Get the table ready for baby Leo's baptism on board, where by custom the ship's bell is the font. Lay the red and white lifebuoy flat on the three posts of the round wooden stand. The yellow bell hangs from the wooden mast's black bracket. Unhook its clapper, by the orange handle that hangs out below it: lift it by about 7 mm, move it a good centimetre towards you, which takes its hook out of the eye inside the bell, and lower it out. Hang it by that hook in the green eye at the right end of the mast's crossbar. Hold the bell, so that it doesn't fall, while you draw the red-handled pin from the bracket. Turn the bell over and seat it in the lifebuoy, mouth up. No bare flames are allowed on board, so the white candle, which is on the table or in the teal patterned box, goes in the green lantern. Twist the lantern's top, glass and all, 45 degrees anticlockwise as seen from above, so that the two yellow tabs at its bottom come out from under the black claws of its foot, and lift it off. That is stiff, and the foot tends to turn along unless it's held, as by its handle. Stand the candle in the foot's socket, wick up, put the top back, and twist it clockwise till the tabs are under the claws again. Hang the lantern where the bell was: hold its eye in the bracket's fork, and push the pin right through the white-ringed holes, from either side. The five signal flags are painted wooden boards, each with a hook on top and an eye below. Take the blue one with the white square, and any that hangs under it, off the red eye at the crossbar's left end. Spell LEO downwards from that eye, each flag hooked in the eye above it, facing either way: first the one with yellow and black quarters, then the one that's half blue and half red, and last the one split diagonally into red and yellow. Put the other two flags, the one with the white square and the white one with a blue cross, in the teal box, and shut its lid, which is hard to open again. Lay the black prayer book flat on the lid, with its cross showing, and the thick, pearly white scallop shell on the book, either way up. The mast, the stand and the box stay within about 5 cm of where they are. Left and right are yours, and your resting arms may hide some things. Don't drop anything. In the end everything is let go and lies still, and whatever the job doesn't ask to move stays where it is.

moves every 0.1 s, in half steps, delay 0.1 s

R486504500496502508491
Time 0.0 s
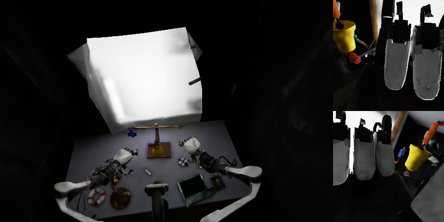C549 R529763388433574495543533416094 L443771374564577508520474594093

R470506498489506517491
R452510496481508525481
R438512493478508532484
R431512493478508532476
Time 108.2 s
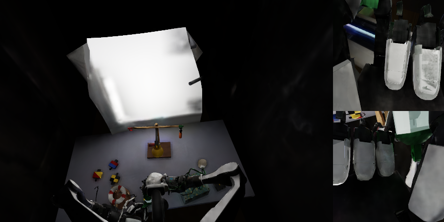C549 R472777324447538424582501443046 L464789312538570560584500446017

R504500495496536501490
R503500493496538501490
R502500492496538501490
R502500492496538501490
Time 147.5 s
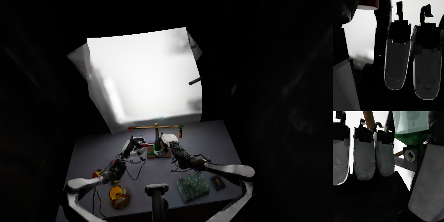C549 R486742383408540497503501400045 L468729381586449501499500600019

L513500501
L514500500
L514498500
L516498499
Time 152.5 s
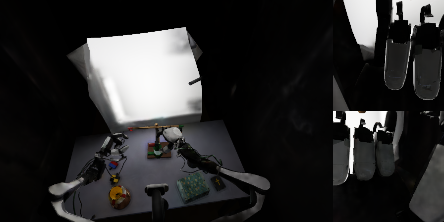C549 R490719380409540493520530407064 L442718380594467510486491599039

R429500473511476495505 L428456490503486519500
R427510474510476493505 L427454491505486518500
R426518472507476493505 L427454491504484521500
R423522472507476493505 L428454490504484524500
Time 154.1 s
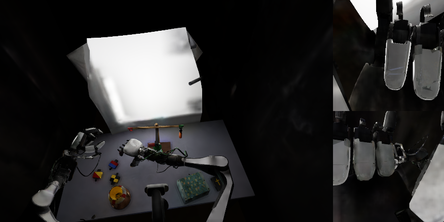C549 R440738364437562454575532442066 L412699376596496529471477593039

R443558487502478484500
R449562488504480481500
R451566487504480481500
R455562487502482482500
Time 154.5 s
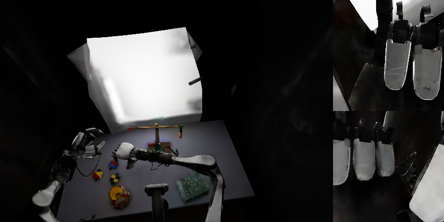C549 R432748363449569448584525452066 L412699376596496529471477593039

R458564484504484481500
R460568483507484478500
R465568483508484480500
R467568476507486481500
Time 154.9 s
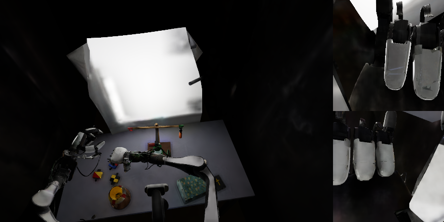C549 R426760363465577447591515461066 L412699376596496529471477593039

R472564476506490484500
R477556479507490486500
R479546480505492489500
R484530487503494493500
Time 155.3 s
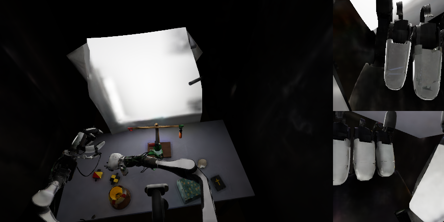C549 R422771360477583449595506469066 L412699376596496529471477593039

R488524489503496493500
R491522489504498495500
R492522491504496495500
R493520490
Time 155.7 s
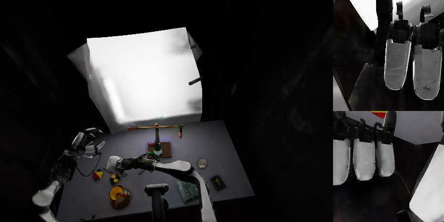C549 R419777358483586451596503472066 L412699376596496529471477593039

R494518492501498497500
R496516493502498496500
R496516493
R496512493502498496500
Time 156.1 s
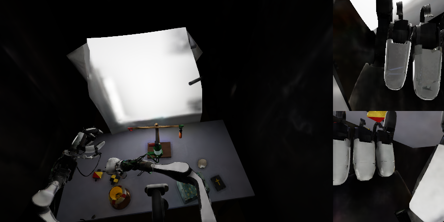C549 R419780357486586452596501473066 L412699376596496529471477593039

R497508495
R498504497
hold
hold
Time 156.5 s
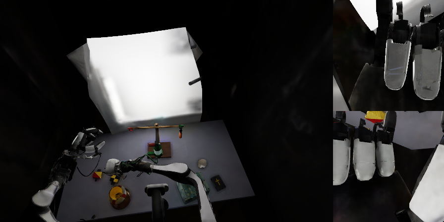C549 R418781357487587452596500474066 L412699376596496529471477593039

hold
R494502499
R489504498
R485504496
R483504492
R486504493
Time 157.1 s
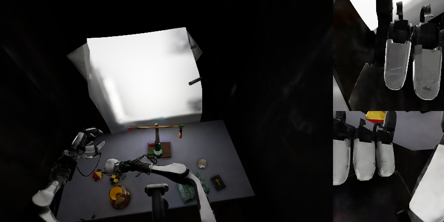C549 R417782357487587453596500474066 L412699376596496529471477593039

R487506494
R486508497
R485510496
R486510493
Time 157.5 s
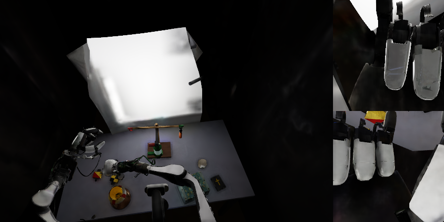C549 R414783356487587453597500474066 L412699376596496529471477593039

R490506492
R494510494
R497512499
R500514500
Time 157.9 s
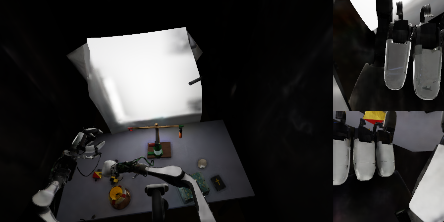C549 R413784356487587453597500474066 L412699376596496529471477593039

R501514497
R501514497
R499512498
R499510498
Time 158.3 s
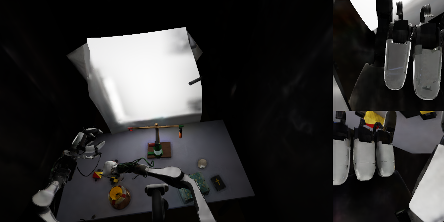C549 R413786356487587453597500474066 L412699376596496529471477593039

R499510498
R499510498
R499510498
R501508497
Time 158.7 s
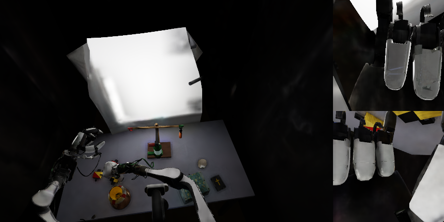C549 R413789356487587453597500474066 L412699376596496529471477593039

R499508498
R500508500
R500500500
R500500500
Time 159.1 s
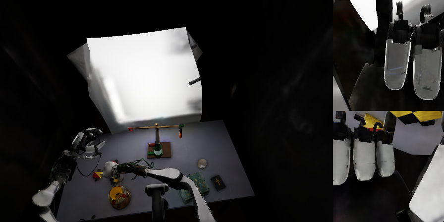C549 R412789356487587452597500474067 L412699376596496529471477593039

hold
hold
R500500500500500500465
R500500500500500500465
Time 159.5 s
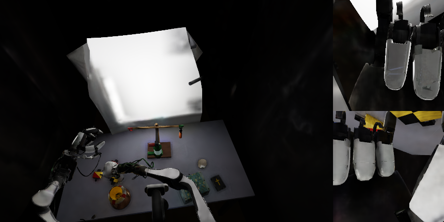C549 R412789356487587452596500474064 L412699376596496529471477593039

R500500500500500500475
R500500500500500500487
R500500500500500500487
R500500500500500500487
R499484503
R498468504501500502490
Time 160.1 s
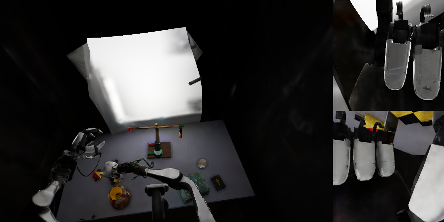C549 R412789356487587452596500474052 L412699376596496529471477593039

R497460507
R496456505
R497470509
R499484510
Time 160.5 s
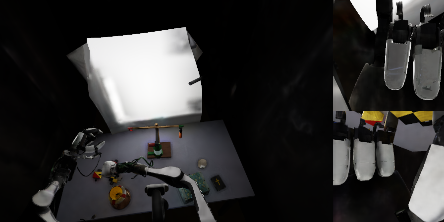C549 R412784355488587452597499474052 L412699376596496529471477593039

R501494504
R501496502
hold
R499496503
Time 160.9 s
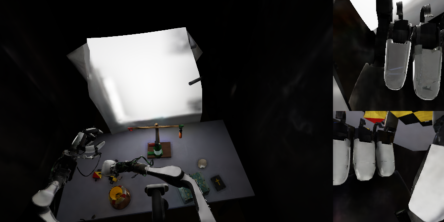C549 R412783356487587452597500474052 L412699376596496529471477593039

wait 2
R505490511511496498490
R511482524517492493490
R519468540528490491490
R523460549534488489490
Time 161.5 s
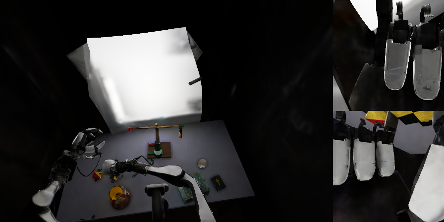C549 R414782358492591459597498477052 L412699376596496529471477593039

R527454554537488487490
R525454553536490488490
R525452553538488489490
R526450550538490489490
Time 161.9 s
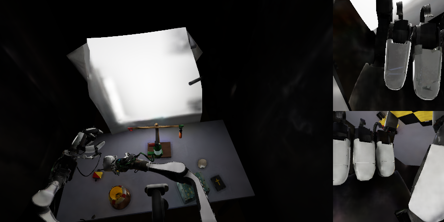C549 R418774369502598482599495484052 L412699376596496529471477593039

R527450547538492489490
R527448547538492489490
R526448543538494492490
R528446542539496493490
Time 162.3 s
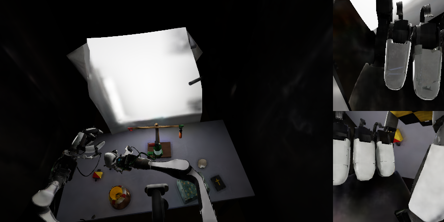C549 R423764378510599509599492487052 L412699376596496529471477593039

R527448540540496492490
R527448537539496493490
R528454532540496495490
R532458529540496495490
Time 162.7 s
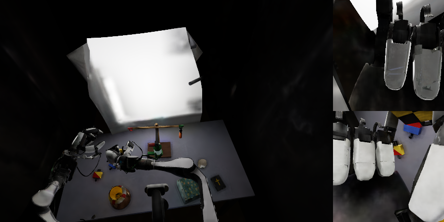C549 R428754386513593535599491487052 L412699376596496529471477593039

R532458527540496495490
R535460524538498496490
R536458522538500496490
R538456521539500498490
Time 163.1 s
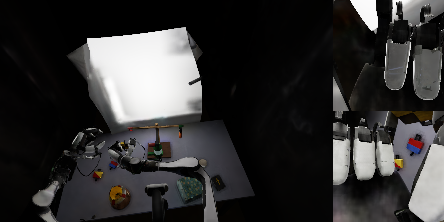C549 R433744391513579560599493487052 L412699376596496529471477593039

R538456518540500499490
R539458515540500499490
R540464517538502499490
R538466518533502499490
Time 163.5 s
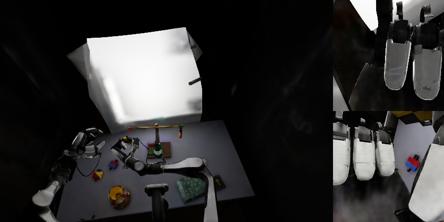C549 R439734394513560579599498486052 L412699376596496529471477593039

R527480518521502498490
R515494519509502499490
R507500517
R504500514503500498490
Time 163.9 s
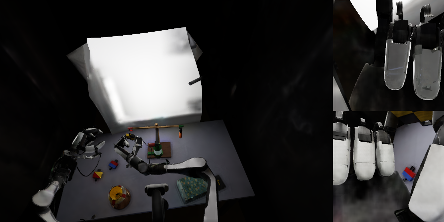C549 R443730397513550586599500485052 L412699376596496529471477593039

R504500514
R503500508
hold
hold
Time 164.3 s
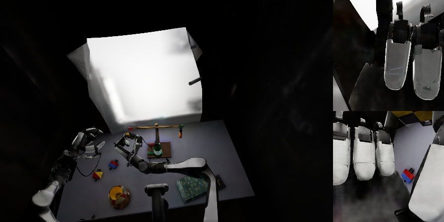C549 R443730398513549586599499485052 L412699376596496529471477593039

hold
R502502506
R505502511
R506502513
R503498512
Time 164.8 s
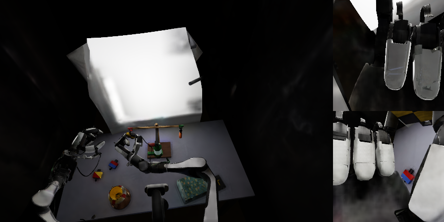C549 R443730399513549586599500485052 L412699376596496529471477593039

R498496511
R497496509501500502490
R496496508
R493494507
